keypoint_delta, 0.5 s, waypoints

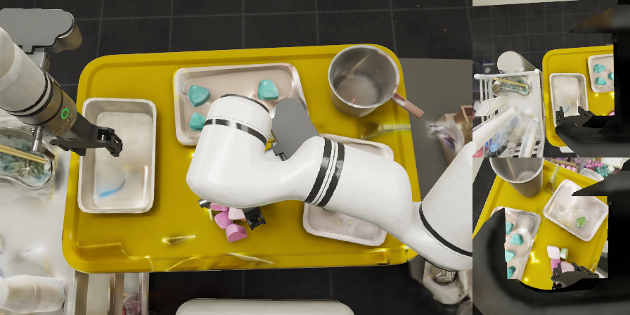R -22 675 109, 1 100 0, 42 0 -91, 37. L -251 610 189, 0 100 0, 100 0 -4, 47. Camera 700, -6 96 27, 100 6 0

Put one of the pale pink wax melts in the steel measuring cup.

R500452499516501467484501534 L500500500496500501505500500
